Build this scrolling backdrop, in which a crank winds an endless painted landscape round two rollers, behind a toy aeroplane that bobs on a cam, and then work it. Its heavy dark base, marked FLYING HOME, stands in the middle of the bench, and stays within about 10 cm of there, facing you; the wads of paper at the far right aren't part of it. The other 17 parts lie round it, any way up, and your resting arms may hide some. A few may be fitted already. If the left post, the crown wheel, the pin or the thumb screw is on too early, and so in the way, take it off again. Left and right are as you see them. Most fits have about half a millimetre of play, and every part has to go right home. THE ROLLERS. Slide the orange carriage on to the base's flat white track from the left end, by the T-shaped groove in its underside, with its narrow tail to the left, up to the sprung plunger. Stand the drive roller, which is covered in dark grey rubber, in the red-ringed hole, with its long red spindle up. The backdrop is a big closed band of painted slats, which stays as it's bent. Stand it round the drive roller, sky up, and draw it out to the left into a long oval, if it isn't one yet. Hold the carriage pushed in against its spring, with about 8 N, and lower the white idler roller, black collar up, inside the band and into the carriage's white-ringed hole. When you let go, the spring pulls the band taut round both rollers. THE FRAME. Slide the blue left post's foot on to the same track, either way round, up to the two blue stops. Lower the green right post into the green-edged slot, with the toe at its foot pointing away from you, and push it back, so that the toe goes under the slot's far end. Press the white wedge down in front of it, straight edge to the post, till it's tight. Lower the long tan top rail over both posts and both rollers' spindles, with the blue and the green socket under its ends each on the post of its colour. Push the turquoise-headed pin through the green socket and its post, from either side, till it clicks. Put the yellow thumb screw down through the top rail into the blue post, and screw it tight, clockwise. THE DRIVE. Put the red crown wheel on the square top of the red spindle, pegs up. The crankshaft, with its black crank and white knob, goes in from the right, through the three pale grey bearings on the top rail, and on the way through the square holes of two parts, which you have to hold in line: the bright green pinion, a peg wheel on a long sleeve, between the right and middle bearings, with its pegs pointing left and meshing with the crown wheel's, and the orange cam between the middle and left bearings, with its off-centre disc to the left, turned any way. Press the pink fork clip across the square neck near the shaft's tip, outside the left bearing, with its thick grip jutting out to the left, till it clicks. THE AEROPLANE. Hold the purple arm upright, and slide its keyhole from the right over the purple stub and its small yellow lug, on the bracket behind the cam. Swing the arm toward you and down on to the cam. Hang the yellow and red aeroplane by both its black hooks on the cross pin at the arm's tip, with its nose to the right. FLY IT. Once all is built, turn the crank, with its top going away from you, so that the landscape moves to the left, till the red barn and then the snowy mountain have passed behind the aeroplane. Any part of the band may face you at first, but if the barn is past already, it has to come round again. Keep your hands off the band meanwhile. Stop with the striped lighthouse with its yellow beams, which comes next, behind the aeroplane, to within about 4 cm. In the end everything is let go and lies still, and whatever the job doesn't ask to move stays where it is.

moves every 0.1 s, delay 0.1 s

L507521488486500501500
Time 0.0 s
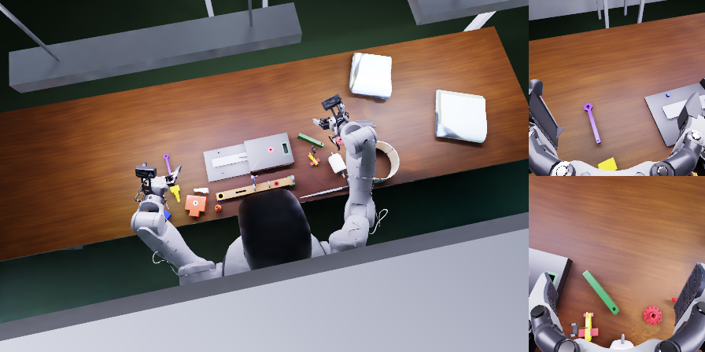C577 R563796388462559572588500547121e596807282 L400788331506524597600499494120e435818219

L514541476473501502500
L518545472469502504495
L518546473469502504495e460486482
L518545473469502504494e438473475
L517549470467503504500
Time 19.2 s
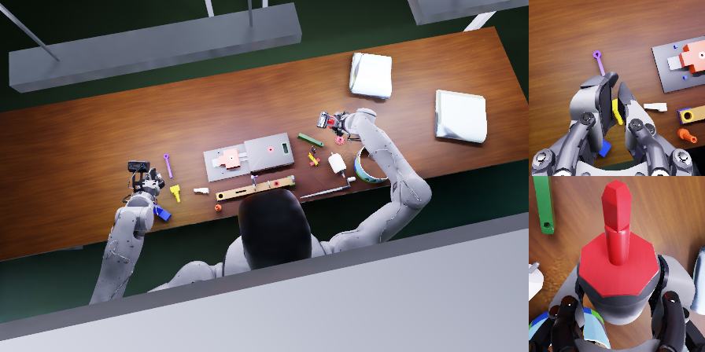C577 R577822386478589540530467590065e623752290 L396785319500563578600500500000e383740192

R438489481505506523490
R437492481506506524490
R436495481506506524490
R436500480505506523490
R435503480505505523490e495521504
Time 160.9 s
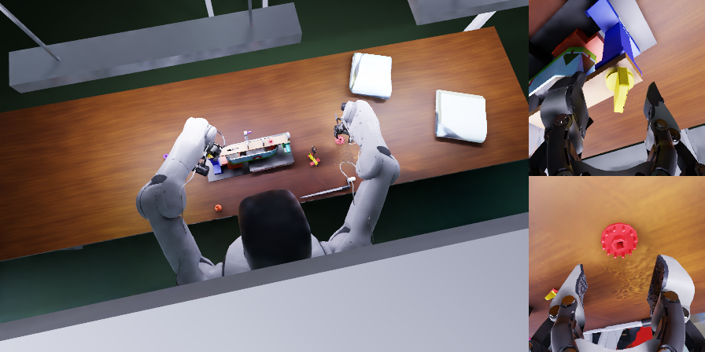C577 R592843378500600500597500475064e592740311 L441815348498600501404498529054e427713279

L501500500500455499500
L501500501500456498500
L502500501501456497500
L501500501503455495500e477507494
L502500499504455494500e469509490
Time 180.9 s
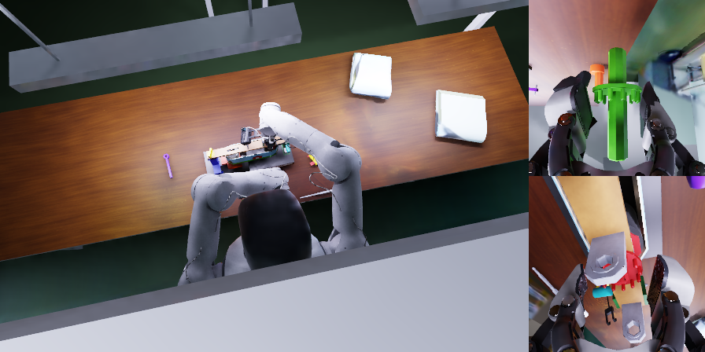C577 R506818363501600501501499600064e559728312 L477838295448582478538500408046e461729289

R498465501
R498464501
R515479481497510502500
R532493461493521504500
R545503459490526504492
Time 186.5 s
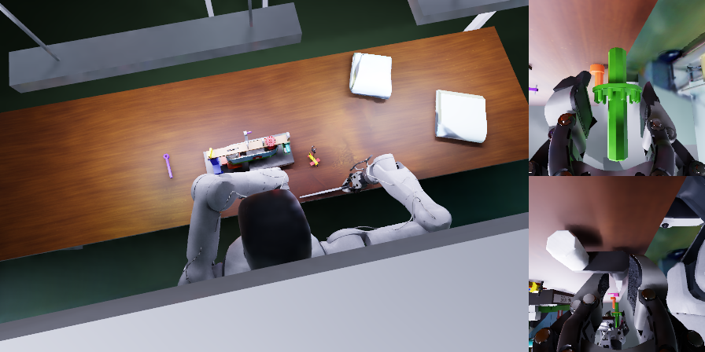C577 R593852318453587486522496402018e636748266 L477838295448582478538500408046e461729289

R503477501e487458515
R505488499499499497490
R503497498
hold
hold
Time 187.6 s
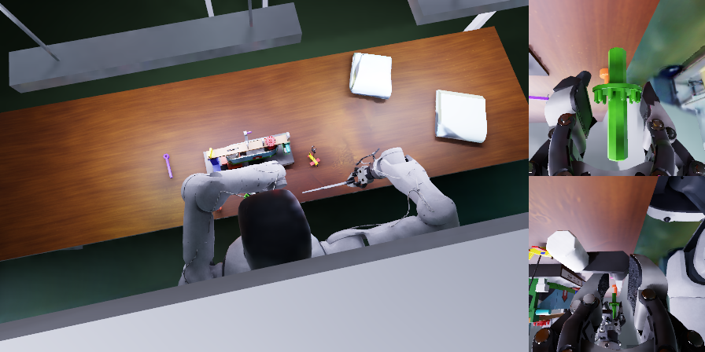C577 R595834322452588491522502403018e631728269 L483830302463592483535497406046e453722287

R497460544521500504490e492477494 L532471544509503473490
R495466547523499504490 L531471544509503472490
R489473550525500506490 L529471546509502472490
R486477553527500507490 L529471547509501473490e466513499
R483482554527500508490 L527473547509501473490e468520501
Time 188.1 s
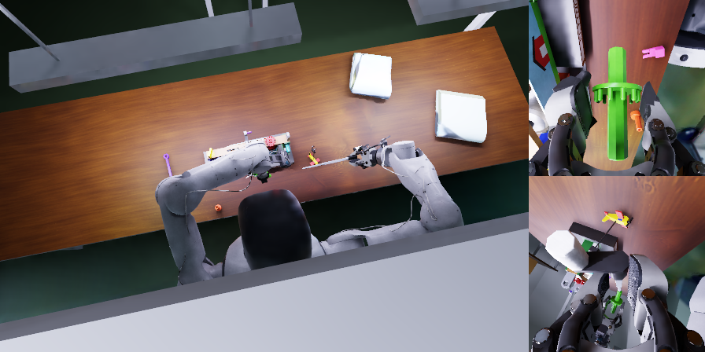C577 R592816347445579527521543412018e630724265 L500815325512599501527497404046e436717284

R481485555528500508490 L527473547509502471490
R481489552527500508490e516558500 L522474548509501472490
R481493549525500508490e515588496 L518476549509501472490
R482495543520500508490 L513483548509501472490e484539505
R485495536516501508490 L508489548509501472490e489547506
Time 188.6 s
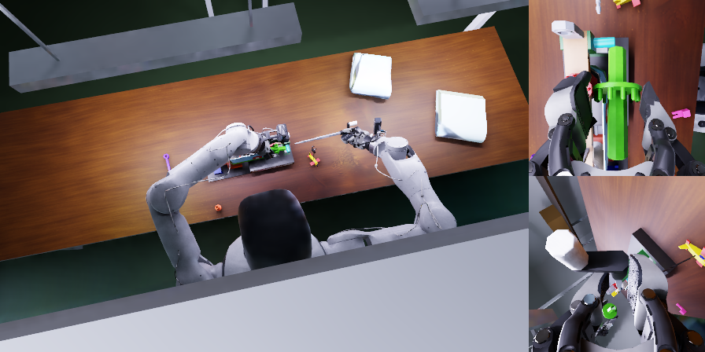C577 R584811373438554557518580443018e636749264 L513801350560579515521503402046e424729285

R487491523510502509490 L504503537506500477490
R494493508503500504490 L500515528504499484490
R500498502 L500512513501500492490
L501505503
L502499501
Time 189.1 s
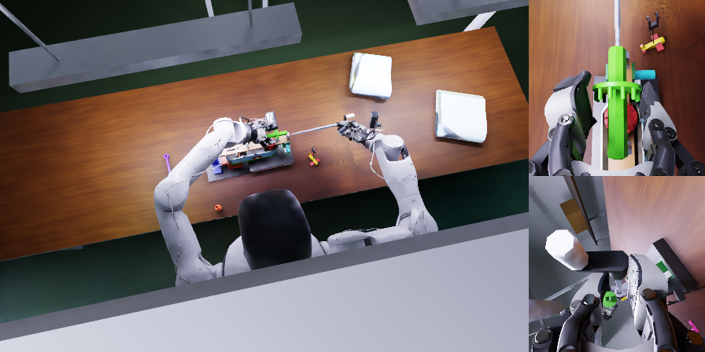C577 R581809381435543563511587452018e634772264 L514802364580557521522505402046e423745287

hold
hold
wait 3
L500504499
L500508498
L499510498
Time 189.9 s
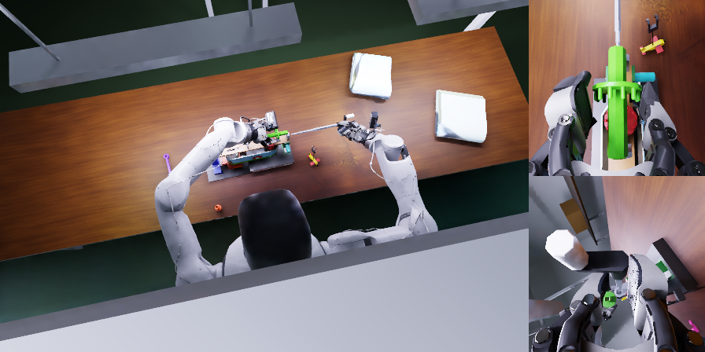C577 R581810381435543563511587452018e634772264 L514802364580556521522505402046e423746287

L499509498
L498508499
L498509500
L499509500
L499506500
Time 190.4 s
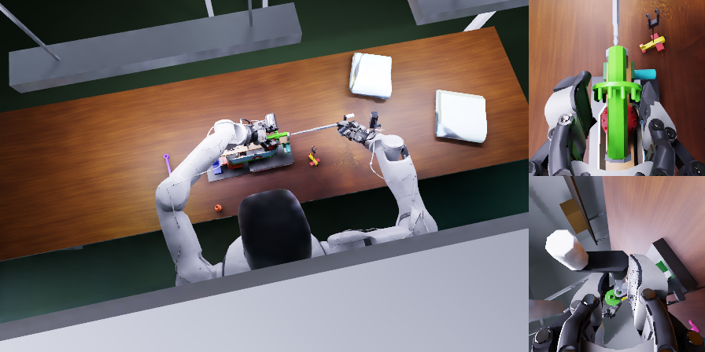C577 R581810381435543563511587452018e634772264 L514806364581556520522505402046e423747287

L499503500
L499502500
L499502500
L499502500
hold
hold
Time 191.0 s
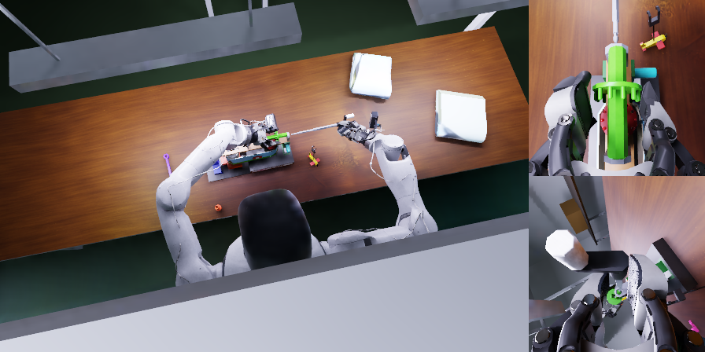C577 R581810381435543563511587452018e634772264 L514807364580556520522505402046e423748287

L500504500
L500507500
L500507500
L499506501
L499506501
L500506500
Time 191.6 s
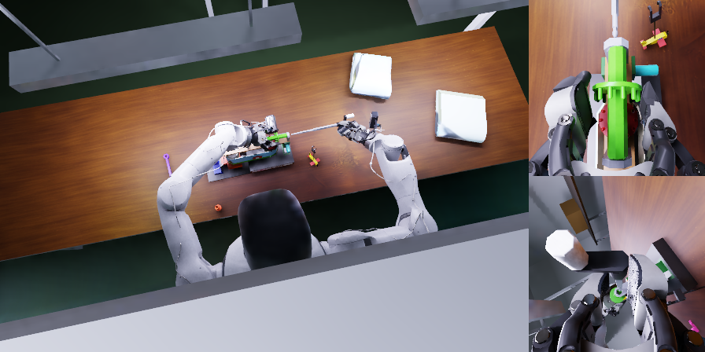C577 R581810381435543563511587452018e634772264 L514809364580556521522505402046e423749288

L500504500
hold
hold
hold
R495500498501500501490
R490500497503500502490
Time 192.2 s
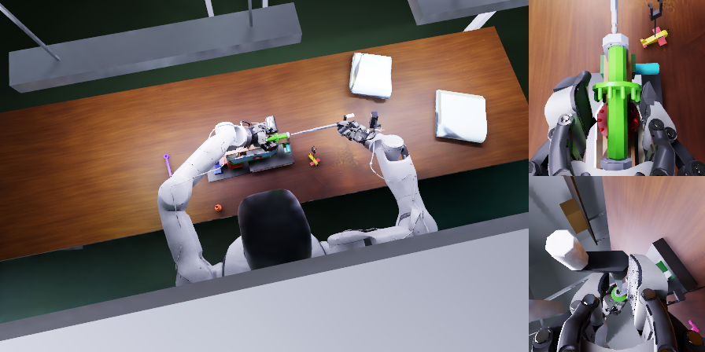C577 R581810381435543563511587452018e634772264 L514811364580556520522505402046e424750288

R489500496
R490500497
R491498498
R495498499
R495499499
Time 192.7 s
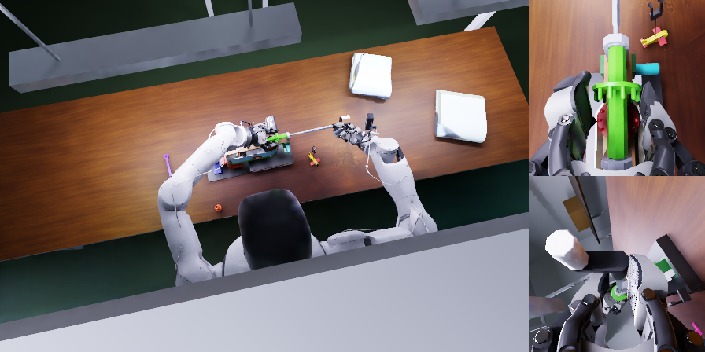C577 R576810379434540564510588454018e634772263 L514811364580556520522505402046e424750288

R494499499
R492499499
R493499499
R496499499
hold
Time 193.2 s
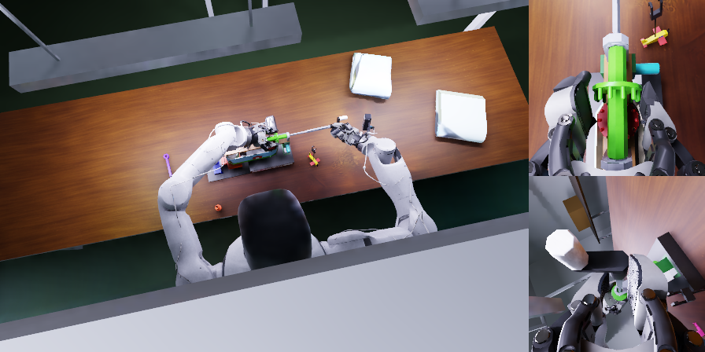C577 R573810379434540564510588454018e634773262 L514811364580556520522505402046e424750288

hold
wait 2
R488500498
R476500495
R470500492
R470500492
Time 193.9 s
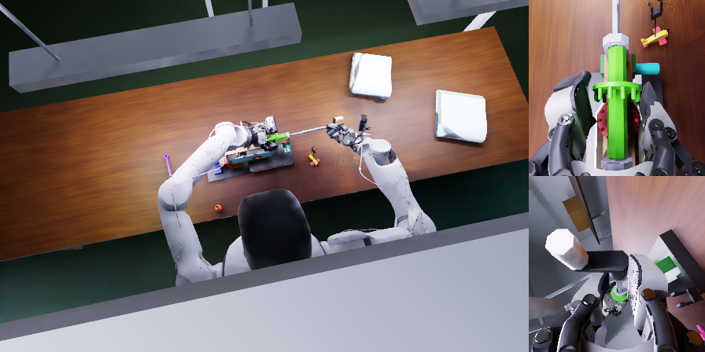C577 R568810378435540564510588454018e633775262 L514811364580556520522505402046e424750288

R471500493
R474500494
R480500496
R484500496
R487500497
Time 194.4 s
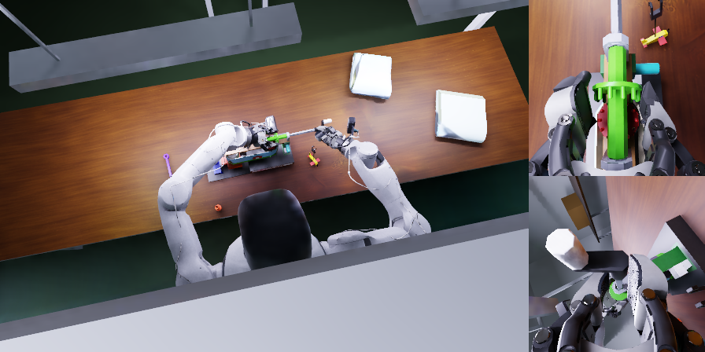C577 R556810375435540564510588454018e632779263 L514811364580556520522505402046e424750288

R489500497
R490501497
R491501498e496508501
R492501498
R492500498
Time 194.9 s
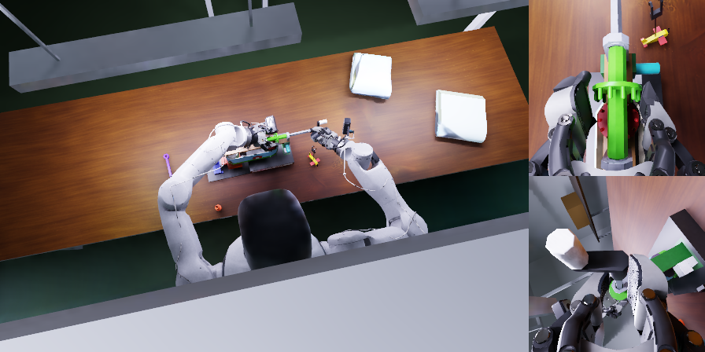C577 R551810374435540564510589454018e630782264 L514811364580556520522505402046e424750288

R492500497
R494500498
R497500499
hold
hold
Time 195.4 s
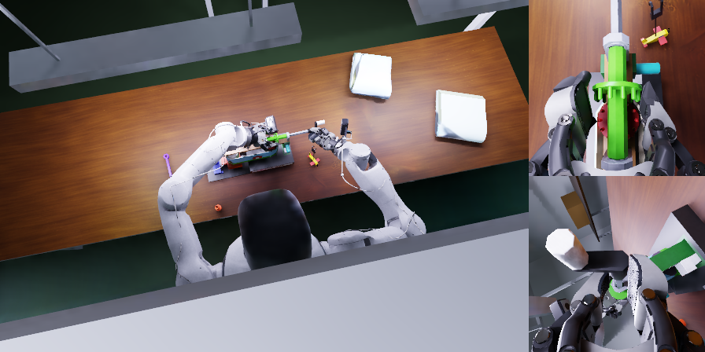C577 R549810373435540564510588454018e629783264 L514811364580556521522505402046e424750288

hold
L500500500500500501518
L500500500500500501518
L500500500500500500513
hold
hold
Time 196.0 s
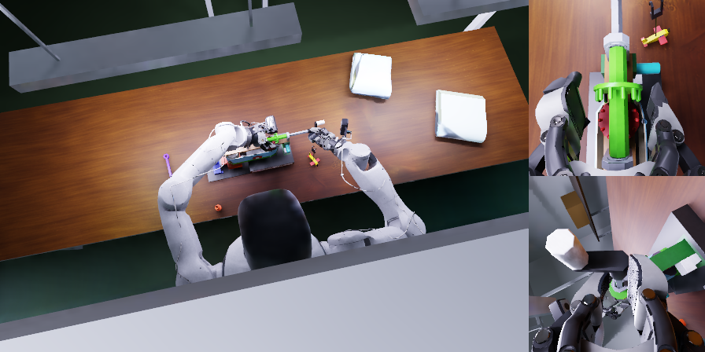C577 R549810373435540564510588454018e629783264 L514811364580556521522505402062e423750287

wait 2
L491494497
L482487495
L476483496
L477483496
L474471490496499495500
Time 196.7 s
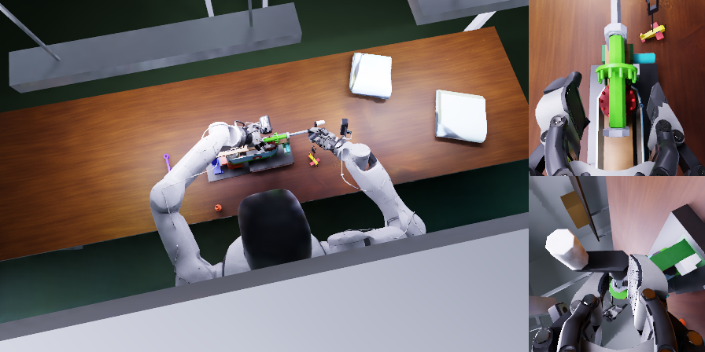C577 R549810373435540564510588454018e629783264 L508807362580556520522505402062e419747286

L470459486491498489500
L462457485489496485493
L460462483488496484493e464504474
L456468481487496483490e465509472
L456471479486496481493
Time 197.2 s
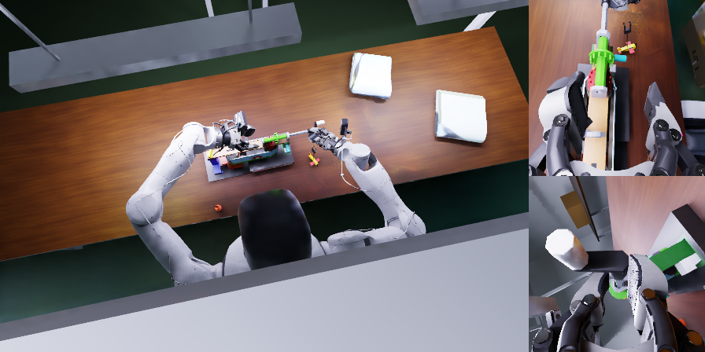C577 R549810373435540564510588454018e629783264 L490787353591539515524481405055e402745274

L455481478486496482495
L455488479486497483500
L464497483489497486500e482553470
L470500488491497486500e490546474
R500500500500500499519 L483503494495498493500
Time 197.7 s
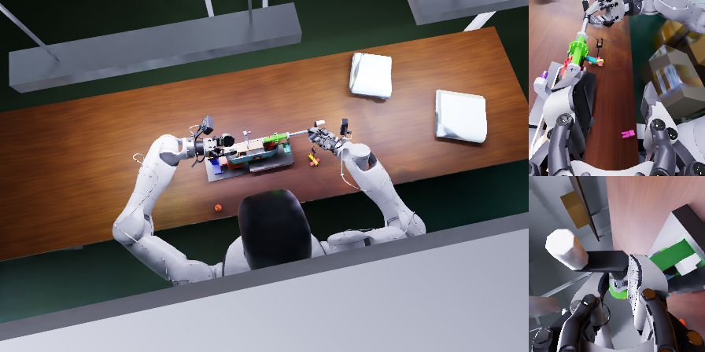C577 R549810373435540564510588454018e629783264 L471780343598515513518454413049e390758261

R500500500500500499519 L495501499
R500500500500500500514
hold
hold
hold
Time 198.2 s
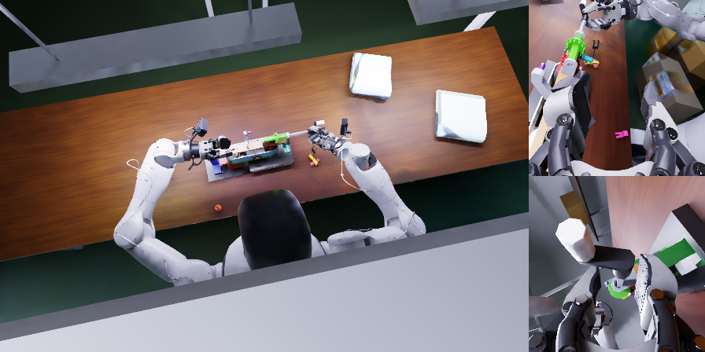C577 R549810373435540564510588454036e630782263 L468780342598511514517451415049e389763258

hold
R508496493
R515491486
R519489483
R518491481
R492496475507490495500 Le502511498
R465500469516481492500 Le503513498
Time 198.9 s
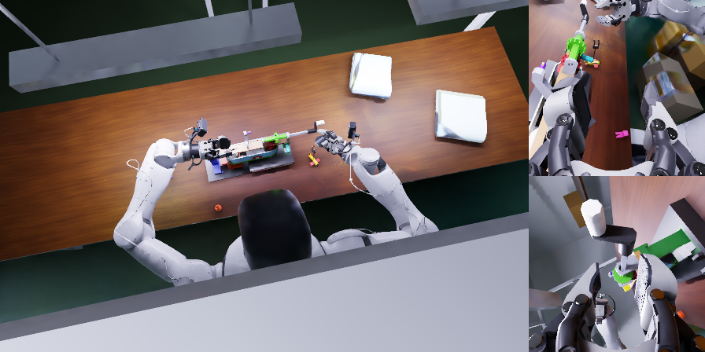C577 R554804366433539564511590458036e635772258 L468780342598512514518451415049e389763257

R454503467518477492500e499500505
R453505467518477492500
R453503470519478493500
R452504470519477493500
R452505470519477494500 Le503513498
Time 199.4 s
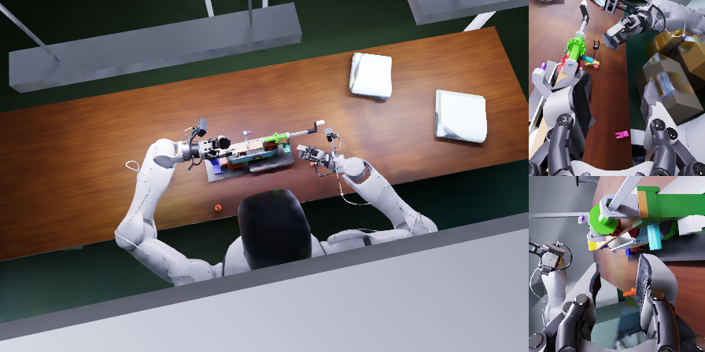C577 R532807350417532545536593500036e634774260 L468780342598511514518451415049e390766257

R452504471519478494500 Le504514498
R452506471519478494500
R452506470520477494500
R452508470519477494500
R452508471519477494500
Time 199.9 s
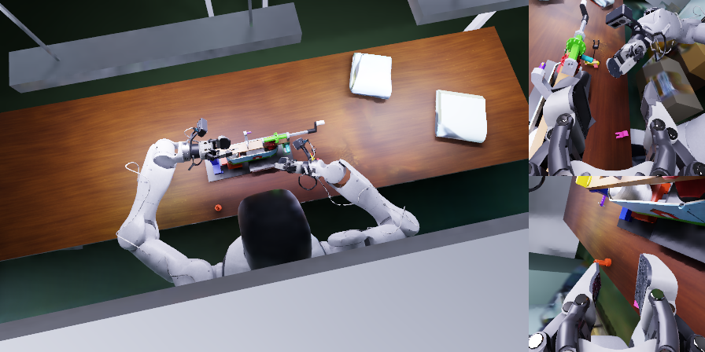C577 R509813333408534519539579548036e625789268 L468780342598511514518451415049e391769257

R452509471519477494500 Le504513499
R452509470519478494500 Le505514499
R452511470519477494500
R452511469519477494500e458520524
R452513470519477493500e455517524
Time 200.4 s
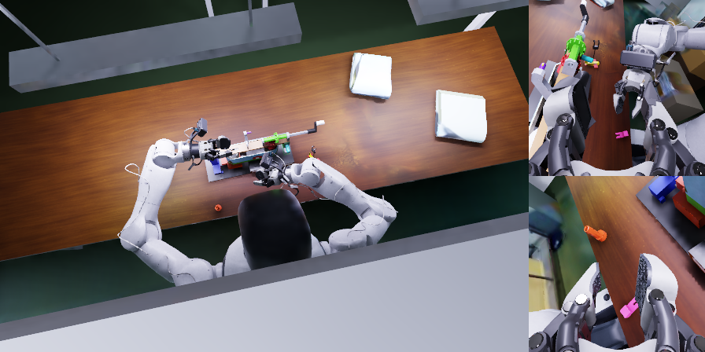C577 R486821318411545494519550585036e609799279 L468780342598511514518451415049e392772256

R451513468519477494500
R451514469520477493500 Le505512499
R452516468519477493500 Le506513499
R454516470518478494500
R458518472517479494500
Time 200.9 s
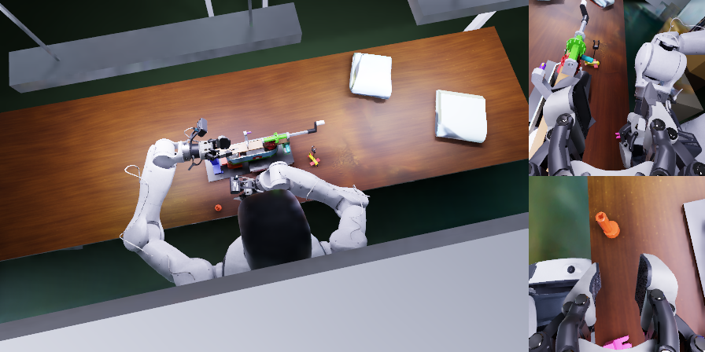C577 R465829304423560480489519598036e587804290 L468780342598511514518451415049e393774256

R467516478513484495500
R474514483509488496500
R486508492505494498500 Le505510500
R495501497e493503498 Le505509500
hold
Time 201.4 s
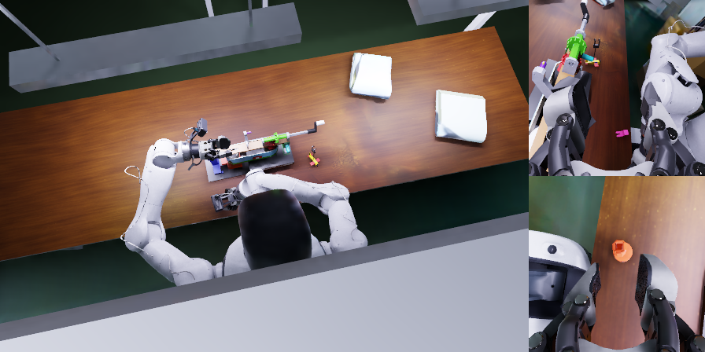C577 R451837294434571475465500594036e569803295 L468780342598512514518451415049e393776256

hold
hold
hold
hold
hold
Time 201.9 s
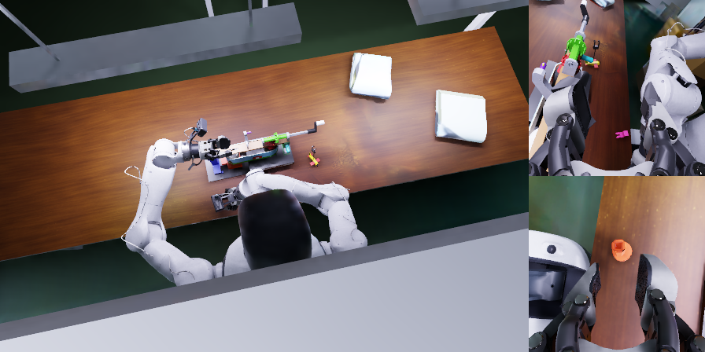C577 R451837294434571475465500594036e569803295 L468780342598511514518451415049e394777256

hold
hold
R490511496
R481521493
R487517491
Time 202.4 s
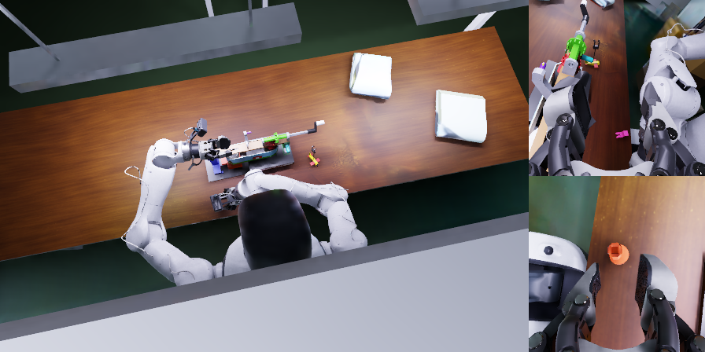C577 R448840294433571476465499594036e567804294 L468780342598511514518451415049e394777256

R489514492
R487515494
R491511494
R497504497499500499470
R500501499500500500470
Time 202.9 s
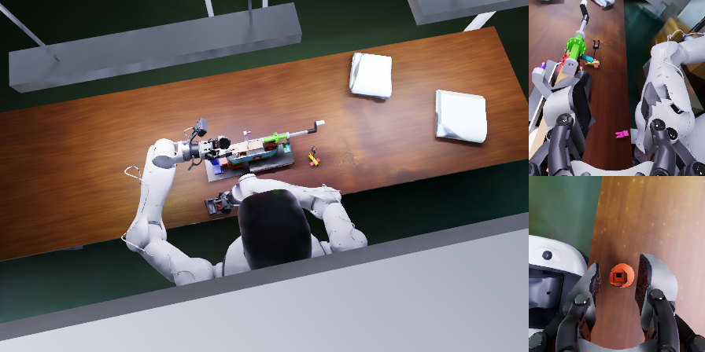C577 R443846291434571475465500594036e562806292 L468780342598511514518451415049e394777256

R500501500500500500482
R500501500500500500491
R500502500500500500491
R500501500500500500491
R501492500
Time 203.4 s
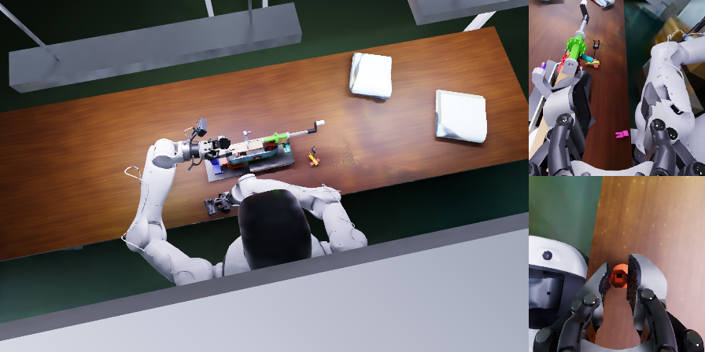C577 R442846291434571475465500594016e562806292 L468780342598511514518451415049e394777256

R501483500
R499477501
R499476503
R499485502
R498494502
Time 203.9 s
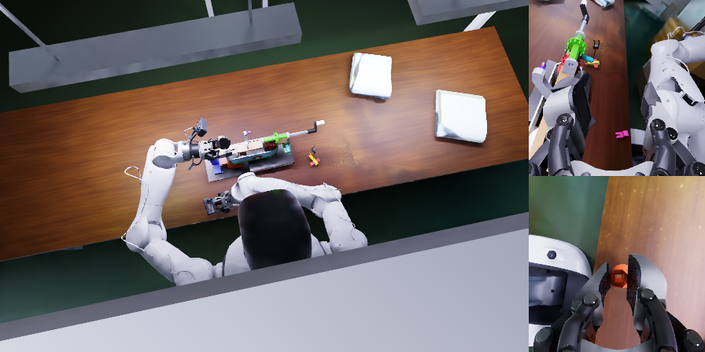C577 R443839291434571475465500594016e562804294 L468780342598511514518451415049e394777256

hold
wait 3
R514476495495502503490
R527453488491504507490
R535444501490506509490
R537447513488506509490
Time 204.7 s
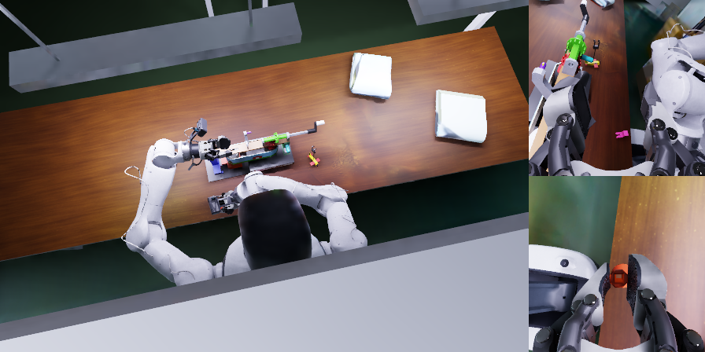C577 R449825288429564471468507594016e569804294 L468780342598511514518451415049e394777256

R537449527488507510490 Le505509500
R536452532488507510490 Le506511500
R534455539488507510490e528495496
R532457543488507510490e523495497
R530461548488508509490
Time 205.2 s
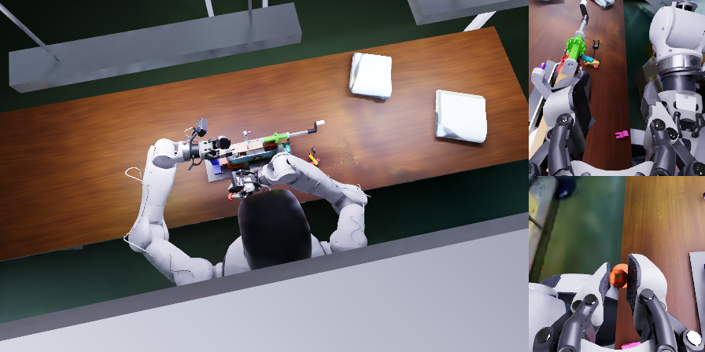C577 R465800299417544466474523594016e585802293 L468780342598511514518451415049e395779256

R529464551488507508490
R527467555489507508490 Le506509500
R525469558489507509490 Le506510500
R521476560490506508490
R517481561491505506490
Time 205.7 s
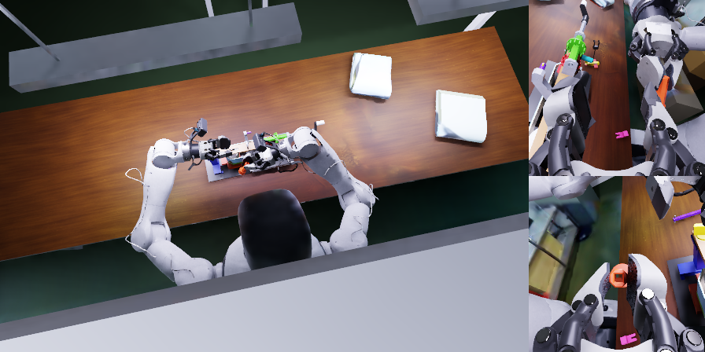C577 R480780327407519469479542588016e591797296 L468780342598511514518451415049e397781256

R510488550494504505490
R506493540496503504490
R502497520498501502490 L512502502
R500497507 L525503503
L520501501
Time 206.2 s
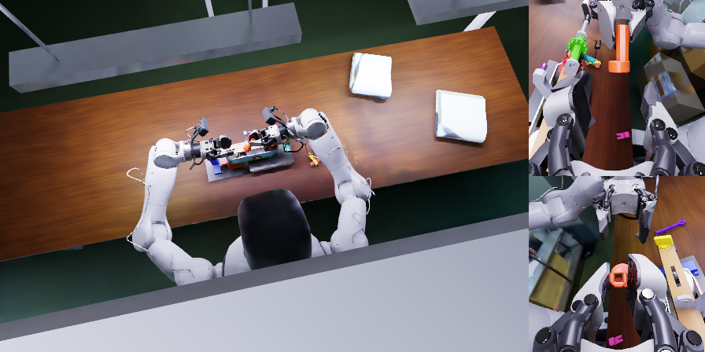C577 R484776347404511472481548586016e586792301 L471781343598512515519451415049e397782257

Re505496501 L507500499e506507501
Re505496501 Le504506499
hold
hold
hold
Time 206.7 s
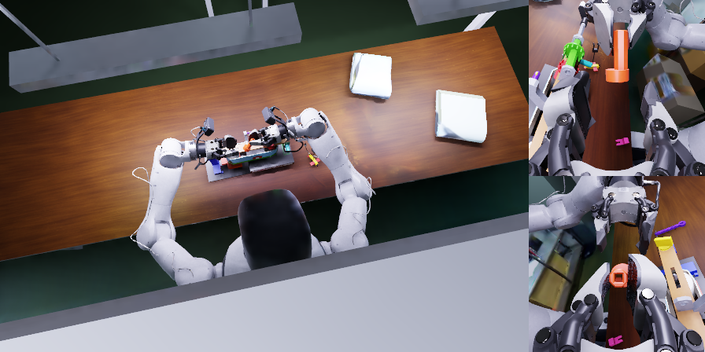C577 R484776347405511472480548586016e587791302 L474781343598511514518451415049e400785258

hold
L508501501
L515502502
L516501501501500500500
L513501500
L511501500
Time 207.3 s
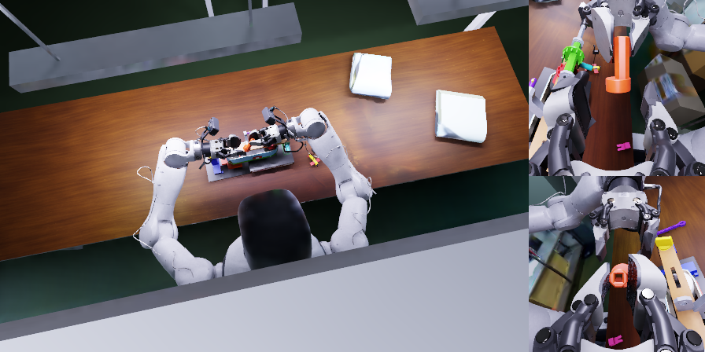C577 R484776347405511472480547586016e587791302 L479781344598512515519451415049e402786259

L509501500e508508501
L508501501e509509501
L507500501
L507500501
L506500501
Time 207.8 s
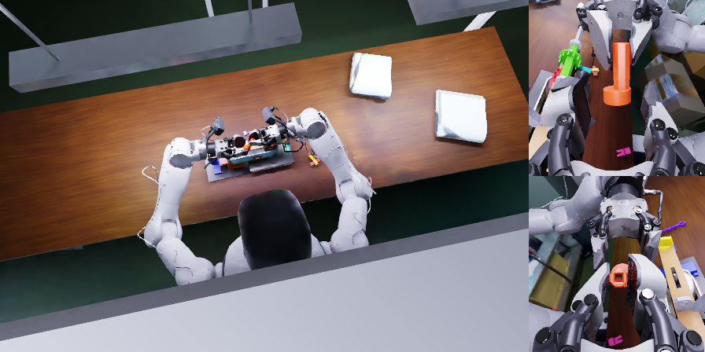C577 R484776347405511472480548586016e587791302 L483782344598512514518451415049e405788260

L504499500500500500465
L501500500500499500465
L500500500500500500478
L500500500500500500487
L500500500500500500487
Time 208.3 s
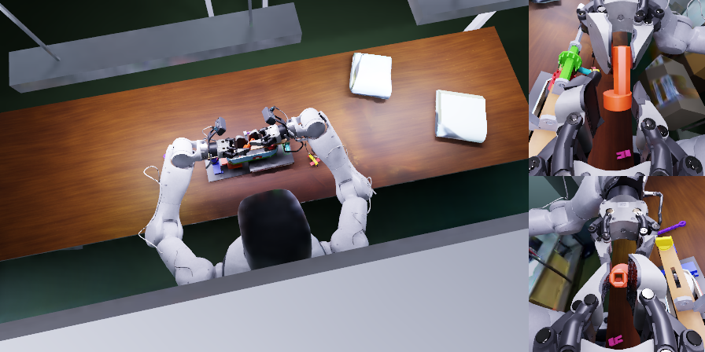C577 R484776347405511472480548586016e587791302 L484782344598512515519451415028e405789260

L500500500500500500487
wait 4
R500500500500500500516
R500500500500500500516
R500500500500500500512
hold
hold
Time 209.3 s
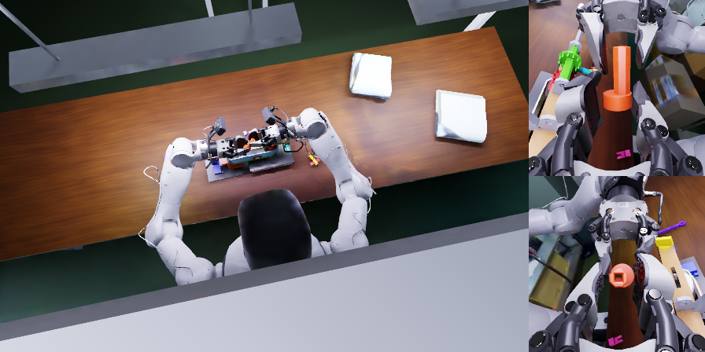C577 R484776347405511472480548586031e587791302 L484782344598512515519451415028e405789260

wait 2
R511499503
R519498505
R521498508
R512499505
R510499504
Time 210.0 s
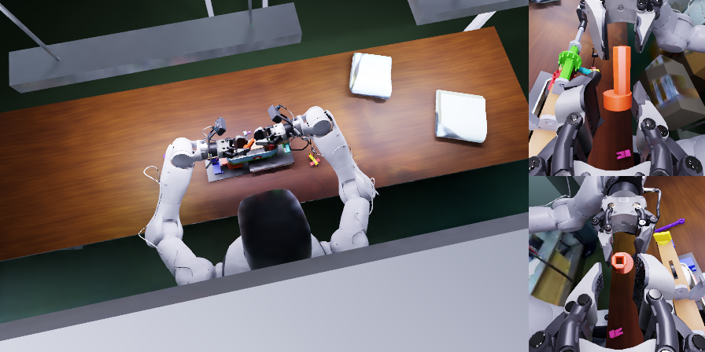C577 R490775348405511472480548586031e590790302 L484782344598512515519451415028e405789260

R510499503e512491501
R511499504e513490501
R510501503
R508501502
R507501502
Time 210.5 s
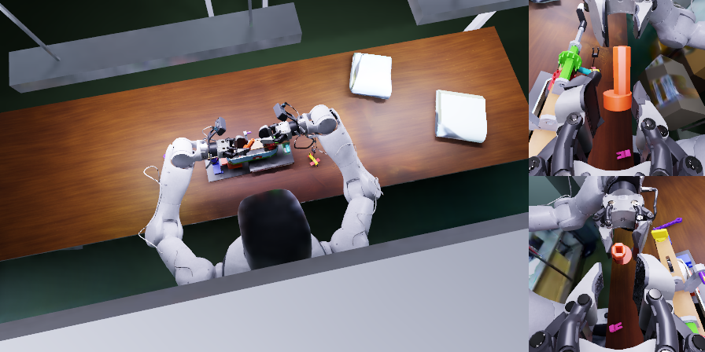C577 R494774350404510472480547586031e594787302 L484782344598512515519451415028e405789260

R507500502
R507499502
R504499501e507494500
R502500501e506494501
R501502500
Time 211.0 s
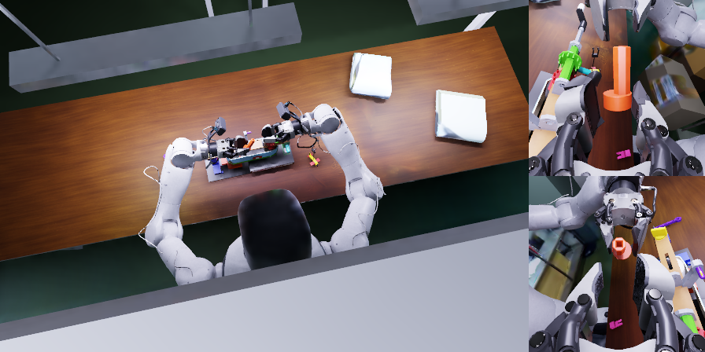C577 R497774350404510472480547586031e596785301 L484782344598512515519451415028e405789260

hold
hold
hold
R514487504490509500500 L495491500508498508490
R528474508480517501500 L490481500517496517490
R538483509478520501500 L491479501521496520490
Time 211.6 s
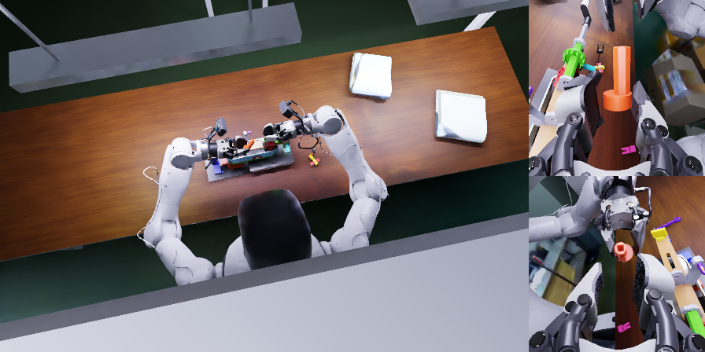C577 R500770352402507480487557581031e601784299 L483781344596520518525460412028e404788260

R538496508478520500500 L495487502521496521490
R537507506478520499505 L499494501521496521490
R537509507478520500505 L499495502521496520490
R537514506477520500500 L500498502521496520490
R537518507477520499500 L501500503521495521490e501504498
